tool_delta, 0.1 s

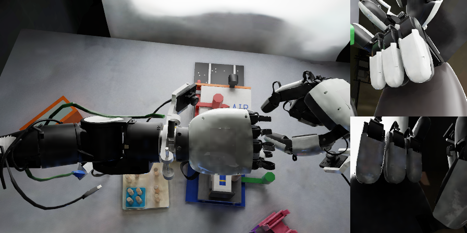R 166 483 206, -98 22 1, 4 21 -98, 35, tips 46 101 68, 50 41 73, 28 75 5, 41 72 -10, 52 72 -28. L 118 496 160, 50 84 -22, 85 -52 -9, 6, tips 36 -87 69, 37 -54 71, 22 -73 10, 36 -72 -4, 50 -71 -18. Camera 731, 0 91 41, 100 0 0

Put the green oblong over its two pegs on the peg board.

R498500504499499500506t500500500i500500500 L542512491502516497494t500500500
